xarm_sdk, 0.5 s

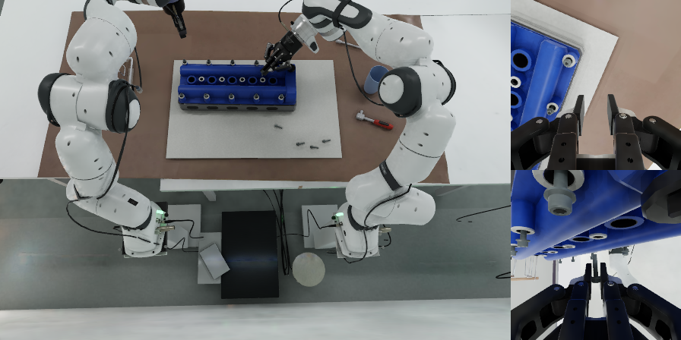R 515 -54 141, -51 70 -50, -81 -59 1, 12. L 637 255 206, 0 1 -100, 93 38 0, 27. Camera -181 -22 1149, 29 0 -96, 0 -100 0
right.set_servo_cartesian([515.1, -54.1, 141.3, 179.2, 59.7, -54.7])
right.set_gripper_position(116)
left.set_servo_cartesian([636.9, 255.5, 206.0, 179.8, -0.7, 112.2])
left.set_gripper_position(259)

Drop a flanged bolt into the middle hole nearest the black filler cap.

right.set_servo_cartesian([511.1, -56.0, 139.4, 178.7, 59.7, -55.1])
right.set_gripper_position(0)
left.set_servo_cartesian([636.9, 255.5, 206.0, 179.7, -0.7, 112.3])
left.set_gripper_position(264)
